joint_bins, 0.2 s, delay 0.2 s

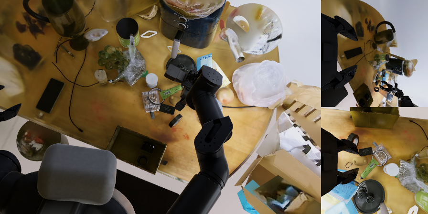R joints -79 -16 112 -48 -40 23 57, 522 -116 37, -13 25 -96, 99 -3 -14, 57. L joints 33 8 60 -140 0 45 -77, 265 448 234, 75 -30 -59, -37 -93 0, 92. Camera 131 -184 1410, 24 9 -97, 37 -93 0

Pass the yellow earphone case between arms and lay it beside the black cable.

131 126 119 126 137 131 130 159 128 128 128 128 128 128 128 255
